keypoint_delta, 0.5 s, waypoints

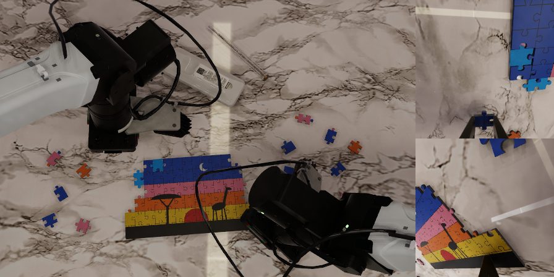R 82 843 153, -44 88 20, 69 47 -55, 0. L -123 831 277, -2 100 -7, 4 -7 -100, 18. Camera 859, 2 95 32, 100 -2 0

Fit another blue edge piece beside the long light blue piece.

R504504502511505504511503503 L522479463507502512507499503
